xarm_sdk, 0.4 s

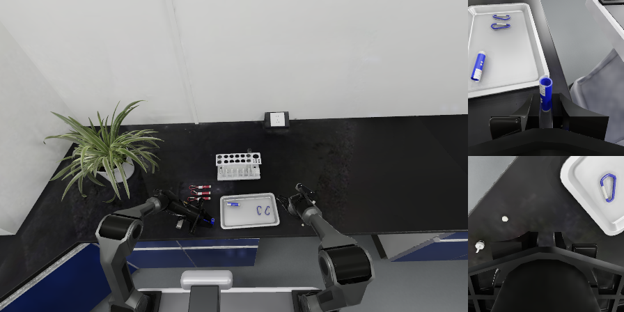R 332 -288 65, 29 -12 -95, 64 76 10, 20. L 296 71 45, -16 -74 -65, -98 17 5, 12. Camera -56 -58 921, 63 2 -77, 0 -100 -3
right.set_servo_cartesian([331.6, -287.7, 65.5, 173.9, 17.4, 137.8])
right.set_gripper_position(195)
left.set_servo_cartesian([295.6, 70.9, 44.6, 175.5, -49.2, -96.3])
left.set_gripper_position(119)

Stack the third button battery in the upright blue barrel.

right.set_servo_cartesian([313.5, -322.8, 51.0, 175.1, 19.1, 132.9])
right.set_gripper_position(205)
left.set_servo_cartesian([295.7, 70.9, 44.6, 175.5, -49.2, -96.3])
left.set_gripper_position(0)
